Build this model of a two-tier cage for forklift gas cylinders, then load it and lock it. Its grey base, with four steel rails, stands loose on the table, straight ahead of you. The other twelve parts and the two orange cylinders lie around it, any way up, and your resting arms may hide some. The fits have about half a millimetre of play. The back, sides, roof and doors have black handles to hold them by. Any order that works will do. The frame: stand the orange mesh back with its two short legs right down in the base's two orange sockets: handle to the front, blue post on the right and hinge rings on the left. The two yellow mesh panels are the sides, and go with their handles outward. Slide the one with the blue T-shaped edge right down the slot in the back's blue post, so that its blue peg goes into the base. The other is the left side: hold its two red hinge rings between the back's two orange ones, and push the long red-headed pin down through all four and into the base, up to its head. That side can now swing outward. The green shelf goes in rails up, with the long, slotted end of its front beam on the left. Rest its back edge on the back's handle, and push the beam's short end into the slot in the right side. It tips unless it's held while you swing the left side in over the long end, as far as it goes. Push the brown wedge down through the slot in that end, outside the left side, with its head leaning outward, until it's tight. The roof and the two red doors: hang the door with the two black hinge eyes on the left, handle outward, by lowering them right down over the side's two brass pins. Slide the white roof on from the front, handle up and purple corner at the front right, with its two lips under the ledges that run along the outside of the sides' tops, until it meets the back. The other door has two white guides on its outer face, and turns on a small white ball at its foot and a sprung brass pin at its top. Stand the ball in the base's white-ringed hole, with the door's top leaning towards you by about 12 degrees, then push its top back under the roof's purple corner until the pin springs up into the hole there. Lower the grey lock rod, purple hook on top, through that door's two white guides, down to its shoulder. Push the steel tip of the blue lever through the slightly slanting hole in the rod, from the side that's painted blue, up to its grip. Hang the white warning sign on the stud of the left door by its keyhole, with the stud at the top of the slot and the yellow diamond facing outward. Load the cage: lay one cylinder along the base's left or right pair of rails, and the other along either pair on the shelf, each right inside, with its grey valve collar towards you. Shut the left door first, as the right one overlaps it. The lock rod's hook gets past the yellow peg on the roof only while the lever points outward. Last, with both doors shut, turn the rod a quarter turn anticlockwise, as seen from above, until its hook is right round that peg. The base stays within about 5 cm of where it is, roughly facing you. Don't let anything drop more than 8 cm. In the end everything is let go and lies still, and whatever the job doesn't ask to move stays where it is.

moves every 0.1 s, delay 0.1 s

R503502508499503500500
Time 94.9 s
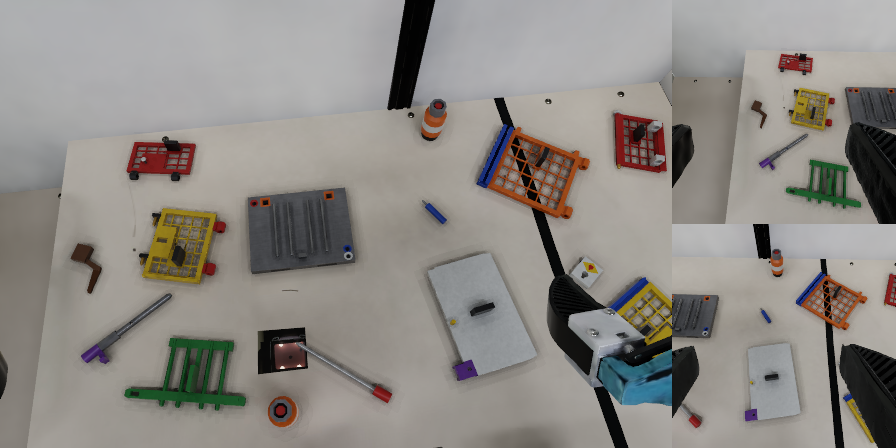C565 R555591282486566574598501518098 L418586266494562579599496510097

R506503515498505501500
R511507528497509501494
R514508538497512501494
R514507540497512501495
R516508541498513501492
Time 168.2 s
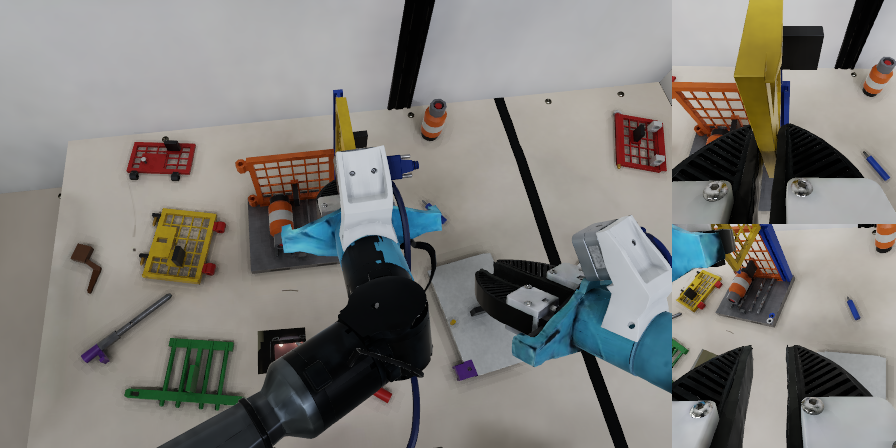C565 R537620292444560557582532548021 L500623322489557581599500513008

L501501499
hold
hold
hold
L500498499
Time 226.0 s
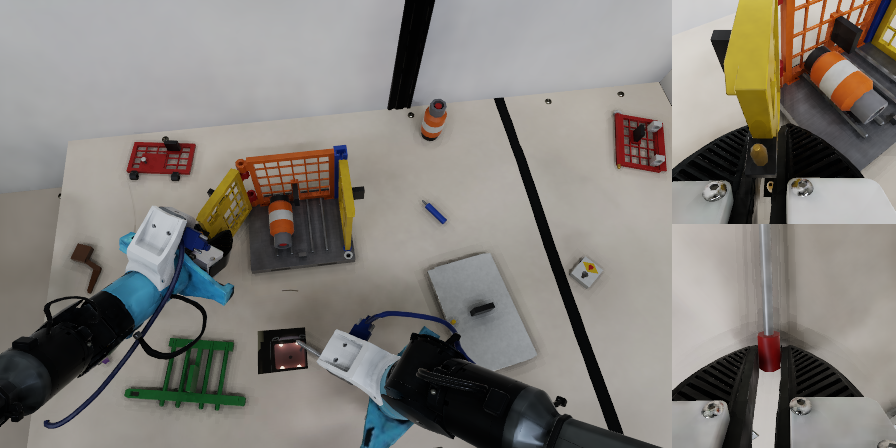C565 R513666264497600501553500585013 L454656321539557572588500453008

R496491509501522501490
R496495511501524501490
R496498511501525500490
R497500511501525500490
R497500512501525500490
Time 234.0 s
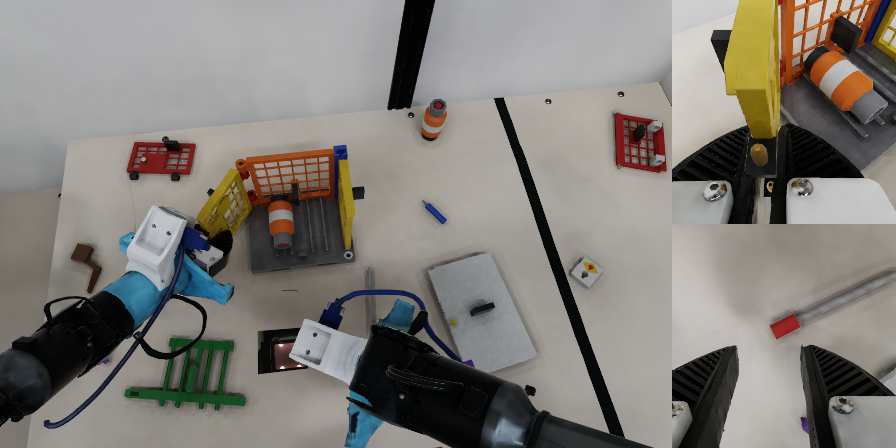C565 R509658271504599514534486593042 L454656321539557572588500453008

R500494500503474496500
R500494500503474496500
R501495500503474496505
R501495500503474496505
R500495500503474496505
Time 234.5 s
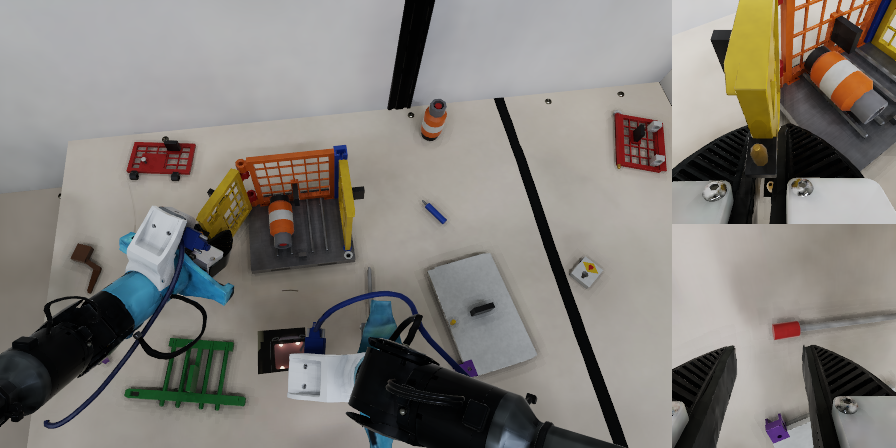C565 R509658271504598517499483599045 L454656321539557572588500453008

R500495500503475496500
R500494500503475496505
R500494501503474496500
R499494501503474496505
R499495500503474495500
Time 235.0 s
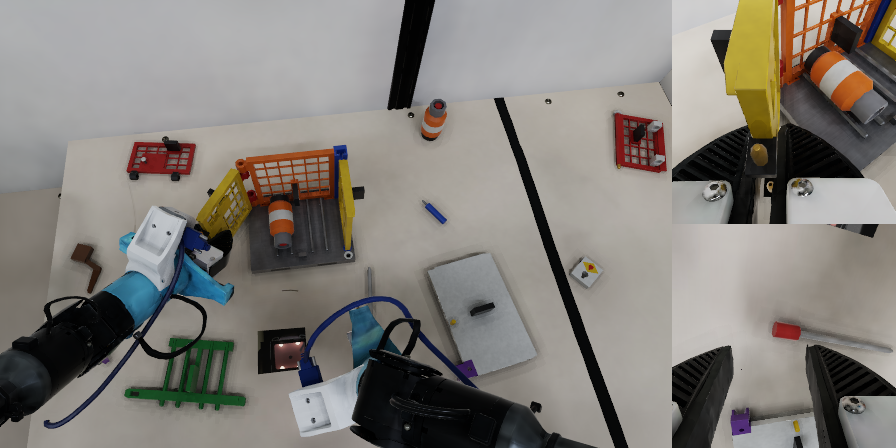C565 R510657270504598520464482592049 L454656321539557572588500453008

R499495500503475495500
R499495500503475495500
R499494500503474495505
R499494500503474495505
R499494500503474495505
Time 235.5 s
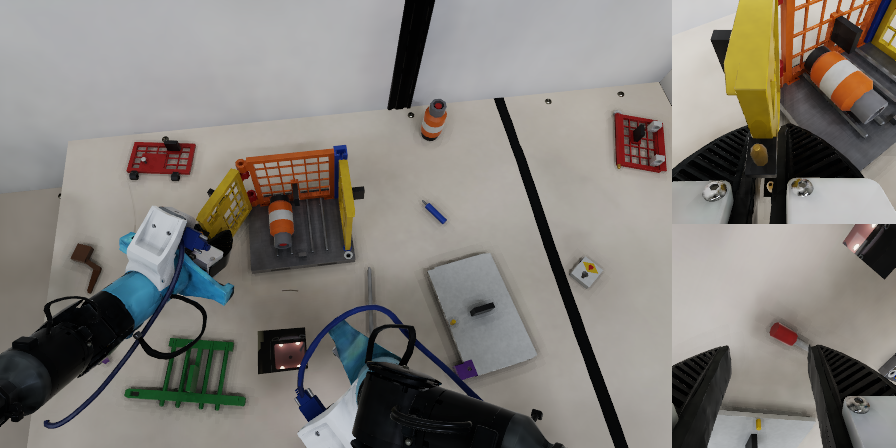C565 R510656270504597524434485574053 L454656321539557572588500453008

R500495501503475495500
R499495501503475495505
R499495500503475495500
R498494500503474495500
R498494500503474495500
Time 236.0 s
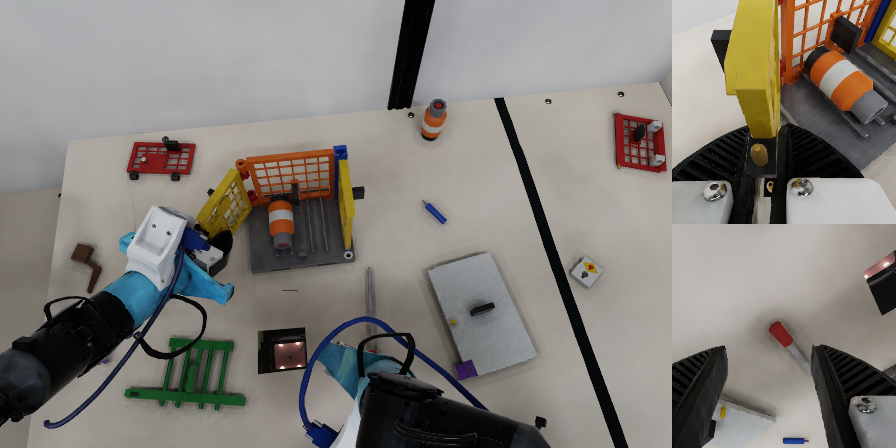C565 R510656270503596526412490547057 L454656321539557572588500453008

R498494501503474494505
R498495501503475494505
R498495501503476495505
R498495500503477495500
R499495500503481496500
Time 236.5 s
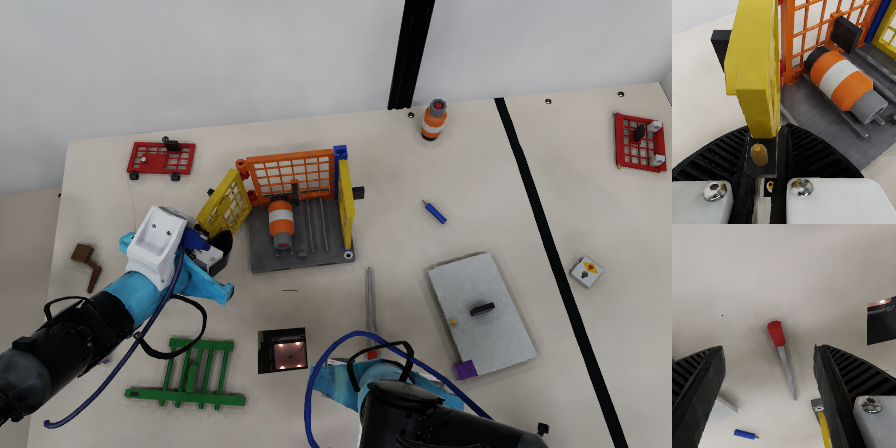C565 R510655270502596529401498515060 L454656321539557572588500453008

R498495500502486498500
R498496501502491499500
R498496501501495500500
R498496501501497501500
R498496501
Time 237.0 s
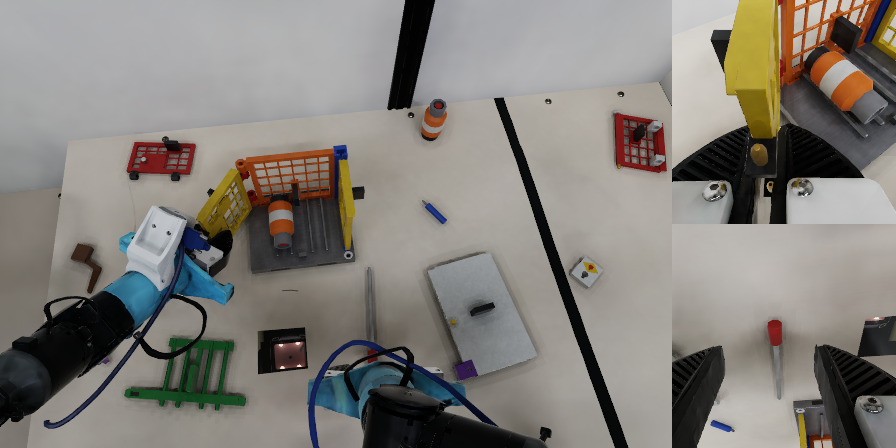C565 R510655270502595530400502500061 L454656321539557572588500453008

R498496501
R499497501
R499498501
hold
hold
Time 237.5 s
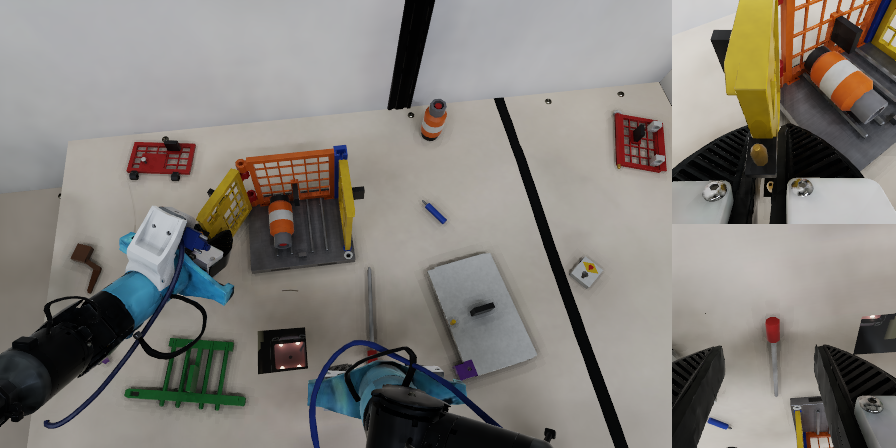C565 R510654270500595531400501499061 L454656321539557572588500453008

hold
R501505502500501500495
R502510503500501500495
R501519505500501500479
R501525507500502499480
R501521506500502499488
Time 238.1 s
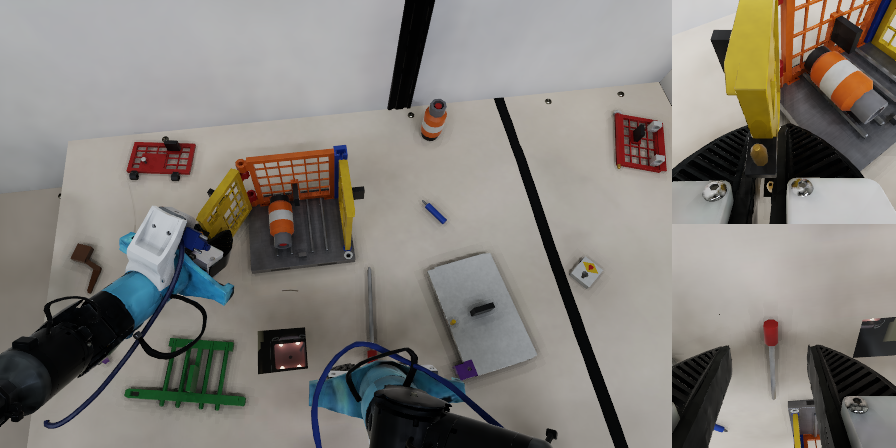C565 R510657270499595532400500497046 L454656321539557572588500453008

R501519506499502499490
R501518506499502500491
R502519505499502499494
R502515504
R502513503
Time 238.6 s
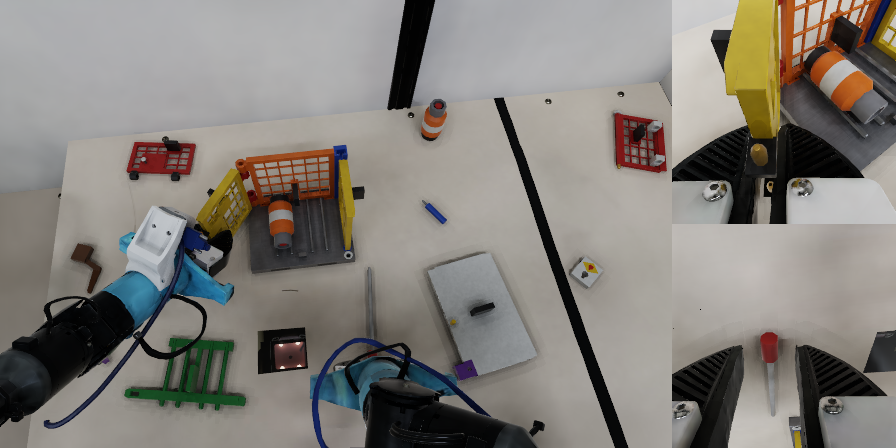C565 R509663273499595531400500498034 L454656321539557572588500453008

R502512503
R502513503
R502513504
R502511503
R503510502
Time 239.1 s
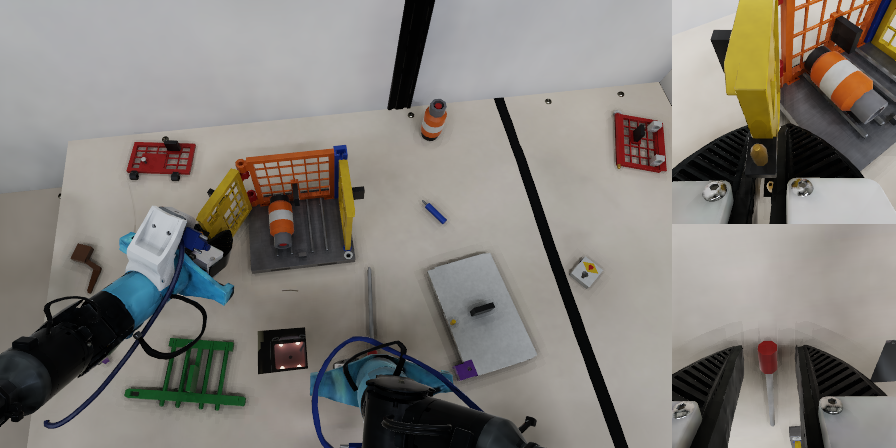C565 R509667274499595532400500498034 L454656321539557572588500453008

R503509502
R503508502
R503506501
R503505500
R503505500
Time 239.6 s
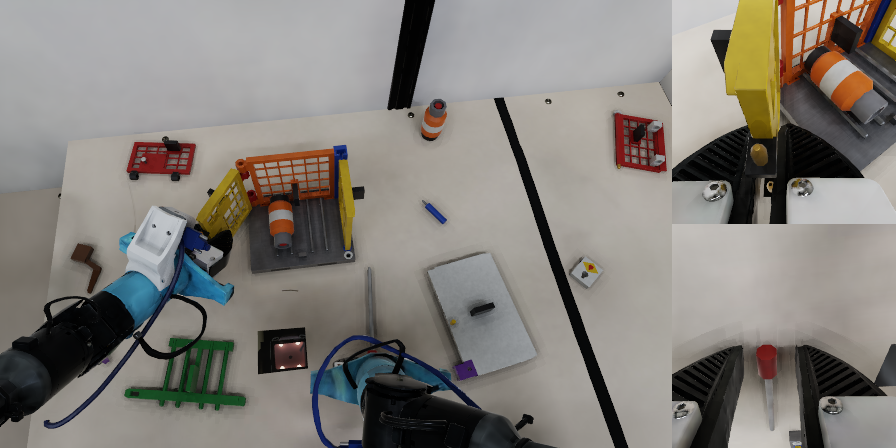C565 R509668274499595532400500498034 L454656321539557572588500453008

R503505500
R503504500
R502503500
R501502500
hold
hold
